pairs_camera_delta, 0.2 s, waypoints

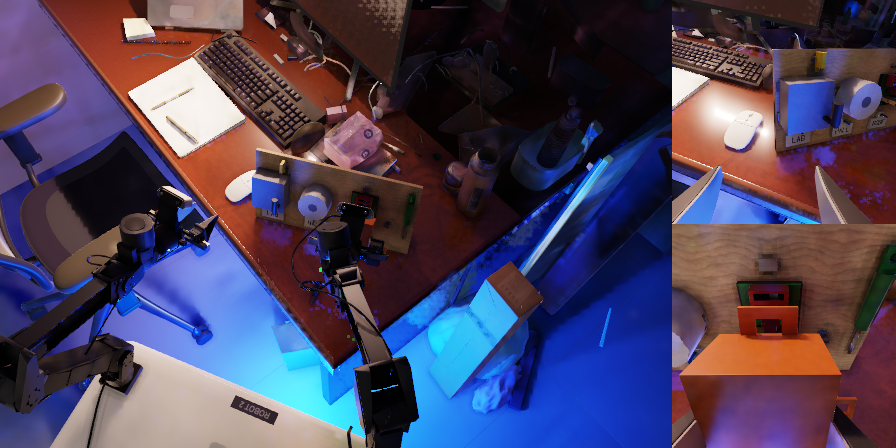R 41 27 1267, 22 -35 91, 96 23 -14, 72. L -292 -24 1250, 56 -50 66, 82 42 -38, 65. Camera 1244, 0 -51 -86

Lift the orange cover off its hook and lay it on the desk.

R: position x=+3 y=+40 z=+11 rotation rx=-19.1 ry=-4.6 rz=+2.3 grip=-41 | L: position x=+0 y=+0 z=+0 rotation rx=-0.1 ry=-0.1 rz=-0.2 grip=+1
